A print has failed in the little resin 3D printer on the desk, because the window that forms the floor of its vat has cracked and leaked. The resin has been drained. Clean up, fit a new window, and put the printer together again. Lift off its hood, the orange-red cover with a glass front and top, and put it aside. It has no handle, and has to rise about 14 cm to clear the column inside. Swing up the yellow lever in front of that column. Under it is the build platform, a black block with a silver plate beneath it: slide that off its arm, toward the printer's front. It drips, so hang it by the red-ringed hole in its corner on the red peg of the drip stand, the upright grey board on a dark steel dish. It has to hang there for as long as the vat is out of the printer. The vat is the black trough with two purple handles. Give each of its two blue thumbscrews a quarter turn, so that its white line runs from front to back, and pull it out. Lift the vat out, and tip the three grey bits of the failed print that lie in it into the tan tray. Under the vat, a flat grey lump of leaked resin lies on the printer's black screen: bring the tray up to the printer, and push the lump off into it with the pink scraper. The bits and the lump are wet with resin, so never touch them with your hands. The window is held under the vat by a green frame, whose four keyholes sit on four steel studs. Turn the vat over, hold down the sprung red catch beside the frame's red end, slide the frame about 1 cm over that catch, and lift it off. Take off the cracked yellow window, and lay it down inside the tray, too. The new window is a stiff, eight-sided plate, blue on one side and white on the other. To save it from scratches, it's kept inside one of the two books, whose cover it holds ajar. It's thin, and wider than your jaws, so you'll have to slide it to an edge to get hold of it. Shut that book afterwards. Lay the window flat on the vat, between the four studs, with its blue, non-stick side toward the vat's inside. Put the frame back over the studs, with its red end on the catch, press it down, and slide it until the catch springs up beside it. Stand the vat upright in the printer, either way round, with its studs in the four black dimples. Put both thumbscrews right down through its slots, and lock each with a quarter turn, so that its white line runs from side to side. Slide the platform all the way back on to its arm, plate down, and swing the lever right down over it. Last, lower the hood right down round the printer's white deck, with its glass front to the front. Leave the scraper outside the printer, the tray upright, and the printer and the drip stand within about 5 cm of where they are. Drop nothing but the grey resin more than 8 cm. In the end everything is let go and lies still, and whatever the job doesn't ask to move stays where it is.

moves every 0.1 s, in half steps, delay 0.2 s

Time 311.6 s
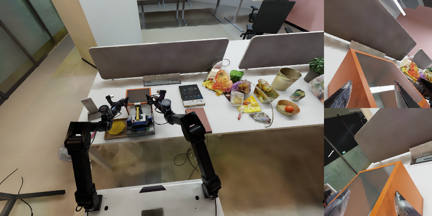C550 R471670419437495578561559553062 L432670415546495589571442460062

R475514486498494498500 L526514494498510500500
R462514475498486498500 L537512488498514500500
R450512467498480498500 L551512483498520500500
R441512460498476498500 L561512480498524500500
R431512453498472498500 L572512477496528500500
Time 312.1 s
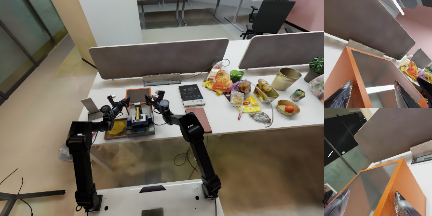C550 R471670419438495579562559552063 L433670416546495589571442460063

R433480451504472500500 L570482477504528500500
R435448450510472505500 L568454476510528501500
R435420450510472505500 L568426474508528501500
R437392448510472505500 L568398472510528501500
R437376448512472505500 L568380472512528501500
R437380448510472503500 L570386473510528501500
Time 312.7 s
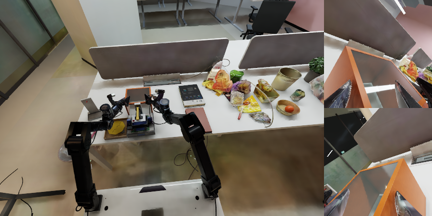C550 R470664420438496579562559552064 L433663416546496589571442461064

R437392448508472501500 L568398470506528500500
R437396446506472500500 L568402470504528500500
R437394446506472500500 L568400470504528500500
R440392444506472502500 L568396470506528500500
R440394442506472502500 L570396467506528500500
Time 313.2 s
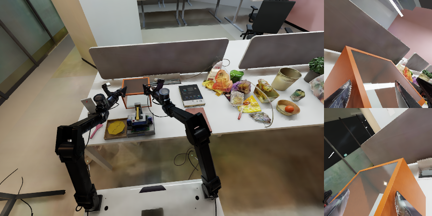C550 R470642420438495578562559552064 L433641416546495589571443460064

R440396440506472502500 L568398464506528500500
R440396438506472500500 L569398462504528500500
R440396436506472500500 L569398460504528500500
R440428440506472500500 L569430462506528500500
R440462444506472502500 L568464466506528500500
